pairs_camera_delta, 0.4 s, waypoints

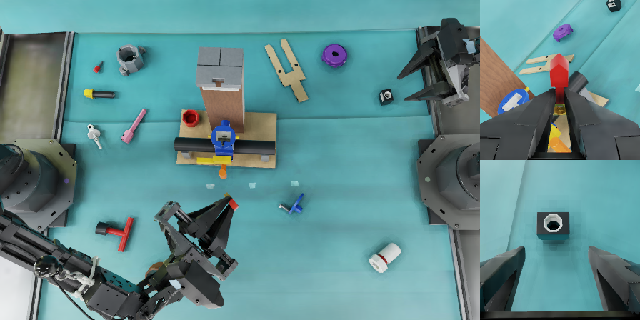R 365 -161 795, -67 31 67, -17 -95 27, 47. L -20 75 615, 64 -70 32, 63 72 30, 5. Camera 784, -2 -26 -96

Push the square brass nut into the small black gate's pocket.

R: position x=-15 y=+14 z=+11 rotation rx=-0.2 ry=-0.5 rz=+0.2 | L: position x=+0 y=+0 z=+0 rotation rx=+0.0 ry=-0.1 rz=+0.0 grip=-5
